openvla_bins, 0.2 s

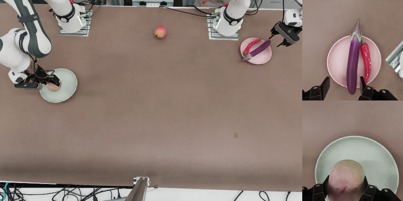R -554 -92 1021, 13 34 93, -99 -4 15, 62. L 701 -336 1025, -7 24 97, -63 -77 14, 60. Camera 1034, 0 -32 -95

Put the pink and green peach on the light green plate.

127 131 138 128 128 128 65 128 128 128 128 128 128 173
